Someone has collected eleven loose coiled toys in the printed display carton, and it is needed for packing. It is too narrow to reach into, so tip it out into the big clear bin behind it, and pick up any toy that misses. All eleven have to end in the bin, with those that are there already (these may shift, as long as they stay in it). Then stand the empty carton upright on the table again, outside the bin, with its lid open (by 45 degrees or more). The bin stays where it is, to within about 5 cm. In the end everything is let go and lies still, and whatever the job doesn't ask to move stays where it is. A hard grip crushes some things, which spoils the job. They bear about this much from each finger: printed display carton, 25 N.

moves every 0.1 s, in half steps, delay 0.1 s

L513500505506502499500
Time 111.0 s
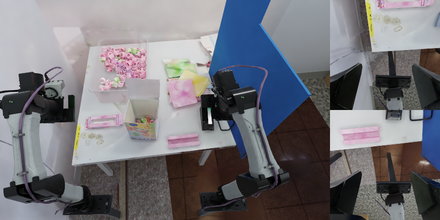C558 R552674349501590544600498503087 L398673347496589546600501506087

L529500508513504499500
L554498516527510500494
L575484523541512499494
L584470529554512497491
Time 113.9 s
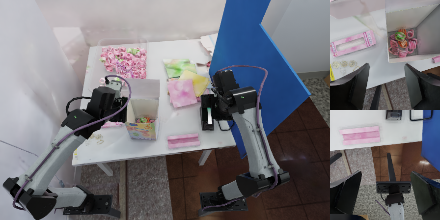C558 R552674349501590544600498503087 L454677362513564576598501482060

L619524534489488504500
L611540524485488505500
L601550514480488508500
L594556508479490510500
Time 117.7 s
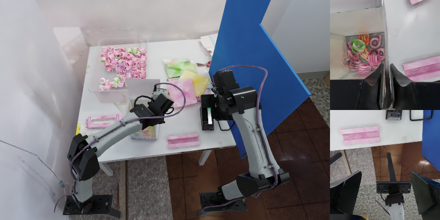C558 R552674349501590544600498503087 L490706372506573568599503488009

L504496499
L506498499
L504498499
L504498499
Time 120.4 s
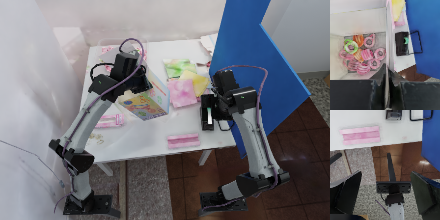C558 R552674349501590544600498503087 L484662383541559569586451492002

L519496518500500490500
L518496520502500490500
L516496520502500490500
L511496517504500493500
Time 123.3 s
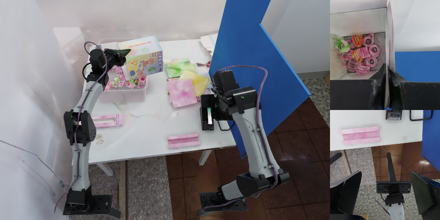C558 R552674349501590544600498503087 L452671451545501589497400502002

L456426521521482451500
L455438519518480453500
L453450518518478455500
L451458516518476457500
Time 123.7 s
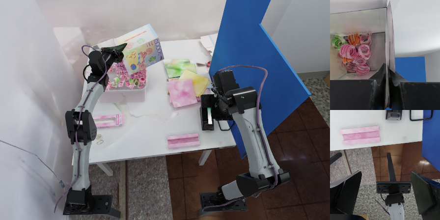C558 R552674349501590544600498503087 L448665454538487592478403495002

L450464512520476457500
L453472510517476459500
L455482511517476461500
L463496510511478468500
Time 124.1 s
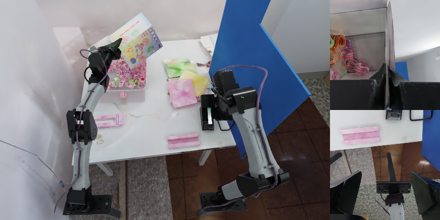C558 R552674349501590544600498503087 L443658456526473593464408484002

L471510512506482473500
L479518512500486480500
L485522511497490485500
L491528512494492489500
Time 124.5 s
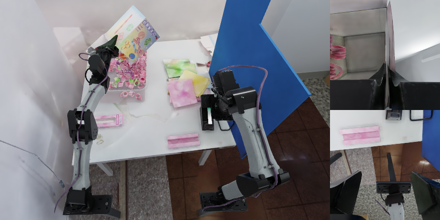C558 R552674349501590544600498503087 L438654456516464592456414474002

L493536515492494492500
L497540516491494494500
L500544516488496497500
L503542515490498500500
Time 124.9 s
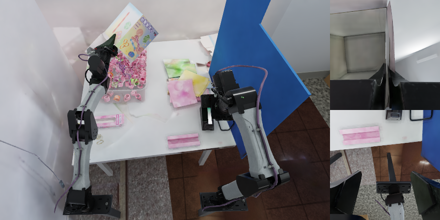C558 R552674349501590544600498503087 L437653456513463592454416472002

L508532512492500500500
L508520508494500501500
L507510504
L506502499
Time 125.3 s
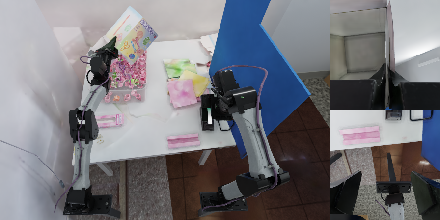C558 R552674349501590544600498503087 L437658457512465593453415474002

hold
hold
L498494500
L498490498
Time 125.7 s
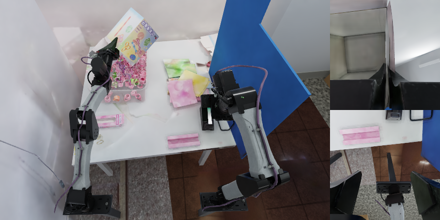C558 R552674349501590544600498503087 L438659458512467594453415476002

L498488498
L499488496
L499486496
L499486496
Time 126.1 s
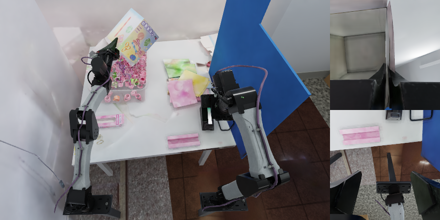C558 R552675349501590544600498503087 L438660458512468594453415477002

L499486496
L500478492501502504500
L503470488499502506500
L512456466494508517500
L523436442490514528500
L543422405487522542500
L558406375489530551500
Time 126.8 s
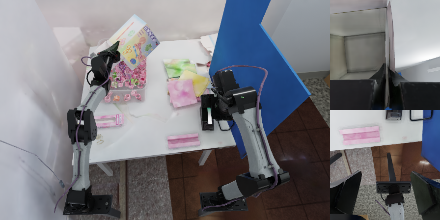C558 R552675349501590544600498503087 L440664456517479596459410488002

L567412361492536558500
L569434362491538561500
L574472369485538566500
L579506374479538569500
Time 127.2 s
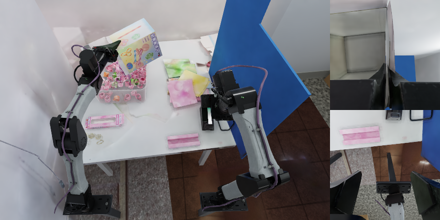C558 R552675349501590544600498503087 L447648437535490593481402497002

L582526377476538571500
L579530374476536573500
L572524375482534574500
L565508371488534573500
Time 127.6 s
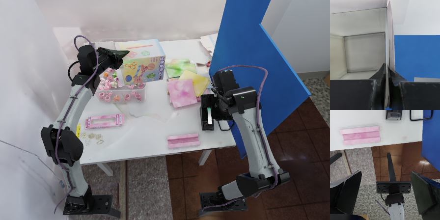C558 R552675349501590544600498503087 L460652419550519585518402512002

L557502369494532572500
L551506370496530575500
L543520378496526575500
L537532387497524577500
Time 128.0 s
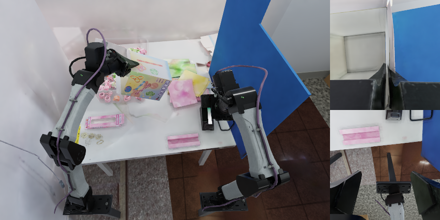C558 R552675349501590544600498503087 L470653404554537576547412510002

L530554398497520579500
L524574409497518581500
L521598425499514582500
L518608436501512582500
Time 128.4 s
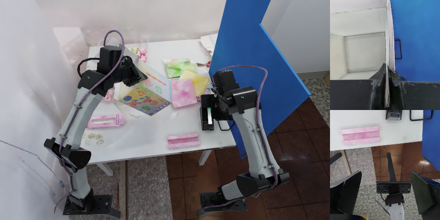C558 R552675349501590544600498503087 L480657388547554569575433501002

L515624450502510582500
L511630457504510583500
L507640467507508579500
L505642479510508574500
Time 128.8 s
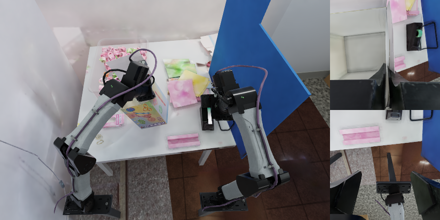C558 R552675349501590544600498503087 L488676378530570565594465494002

L502632492513506560500
L503610507516504547500
L500582518516500530500
L499566522516500520500
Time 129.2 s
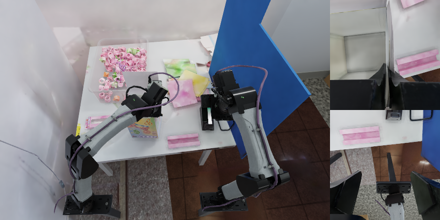C558 R552675349501590544600498503087 L490698373513576564599493488002

L498552520511498515500
L497544514508500512500
L497524512506500510500
L496522509504502511500
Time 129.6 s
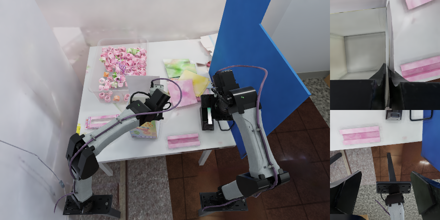C558 R552675349501590544600498503087 L490704374510573567599497488002

L495520505504502511500
L493520503501502513500
L493522503501502513540
L492520500501502513540
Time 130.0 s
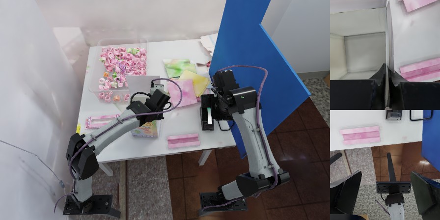C558 R552675349501590544600498503087 L491704375510572569599497488008

L494522501500500510535
L495522497496500507509
L497518497497500505505
L497516497
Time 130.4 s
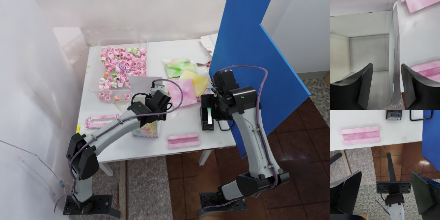C558 R552675349501590544600498503087 L490704375508571570599501488049

L497512497
L500506498
L499482494
L498458489
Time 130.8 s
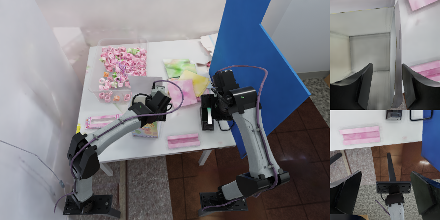C558 R552675349501590544600498503087 L490706375507572569599502488049

L498414481
L497374475
L494376472
L483406468495498503500
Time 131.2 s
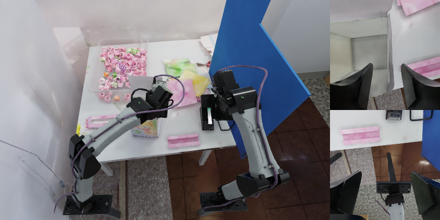C558 R552675349501590544600498503087 L492693375510570571599500486049

L476464470490496508500
L476500476488496510500
L481512482488496508500
L488502487491496502500
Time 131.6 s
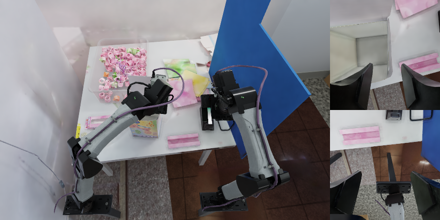C558 R552675349501590544600498503087 L491685372509571570599502486049

L492492490
L493486492
L495486495
L497492497
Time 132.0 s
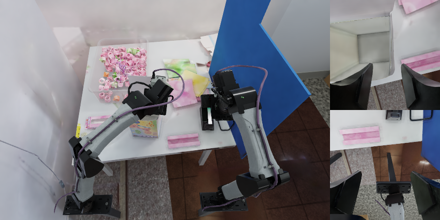C558 R552675349501590544600498503087 L490686371507572569599503487049

L498492498
L500494500
hold
hold
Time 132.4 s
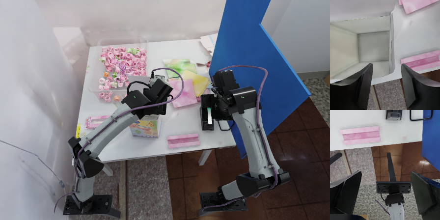C558 R552675349501590544600498503087 L489685371507573569599502488049

hold
hold
hold
hold
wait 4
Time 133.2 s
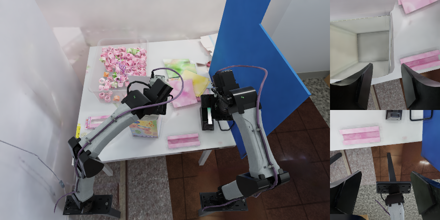C558 R552675349501590544600498503087 L489685371507573568599502488049

hold
hold
hold
hold
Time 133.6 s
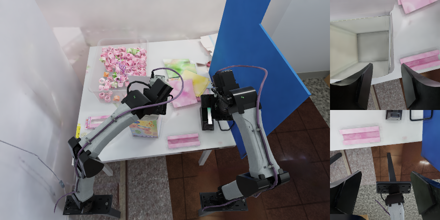C558 R552675349501590544600498503087 L490684371507573568599502488049

done
